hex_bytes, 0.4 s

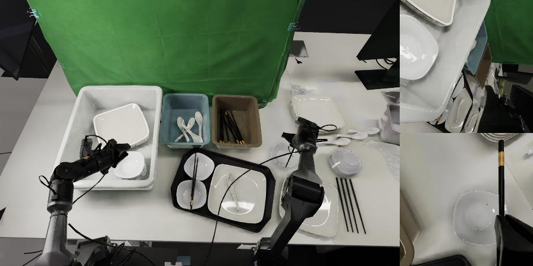R 447 916 542, 22 92 32, 85 -2 -52, 6. L -245 759 420, 52 51 68, 37 -86 36, 29. Camera 1039, 2 84 55, 100 -3 0

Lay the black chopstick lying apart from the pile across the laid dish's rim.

77481C8D88018037F5FCB800800800800800800B40
